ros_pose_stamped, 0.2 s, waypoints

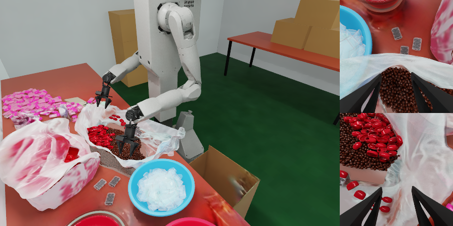R 444 -148 146, 49 34 -80, 68 -73 11, 59. L 488 412 158, 46 35 -82, 61 -79 0, 59. Base. Camera 720 1209 967, -45 -69 -56, -84 55 0
right_pose: {position: {x: 0.4439, y: -0.1476, z: 0.1462}, orientation: {x: -0.877, y: -0.364, z: -0.308, w: 0.064}}
right_gripper: {position: 0.0590}
left_pose: {position: {x: 0.4880, y: 0.4120, z: 0.1580}, orientation: {x: -0.902, y: -0.307, z: -0.287, w: 0.097}}
left_gripper: {position: 0.0590}
base: {forward: 0.0000, left: 0.0000, turn_left: 0.000}

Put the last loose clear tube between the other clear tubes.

right_pose: {position: {x: 0.4176, y: -0.1164, z: 0.1401}, orientation: {x: -0.856, y: -0.424, z: -0.285, w: 0.087}}
right_gripper: {position: 0.0587}
left_pose: {position: {x: 0.4367, y: 0.4090, z: 0.1504}, orientation: {x: -0.892, y: -0.338, z: -0.283, w: 0.101}}
left_gripper: {position: 0.0620}
